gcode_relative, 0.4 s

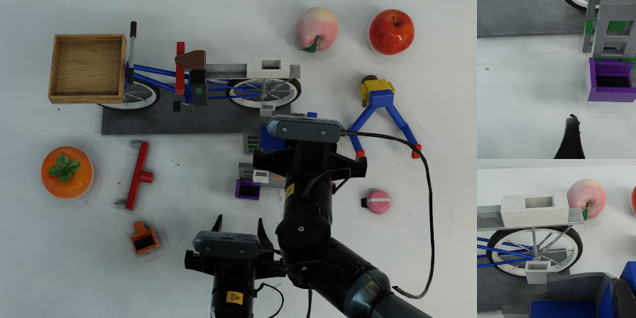R 415 -101 183, 86 -10 -51, -9 -100 5, 14. L 305 -5 62, 88 -6 -47, -6 -100 1, 53. Camera 96 -8 934, 34 1 -94, 2 -100 0

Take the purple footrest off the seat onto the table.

T1 G91 G1 X0.0 Y0.0 Z0.0 A0.0 B0.0 C0.0 S0.0
T2 G91 G1 X21.7 Y-4.2 Z-6.2 A-1.1 B-0.1 C-2.0 S54.4
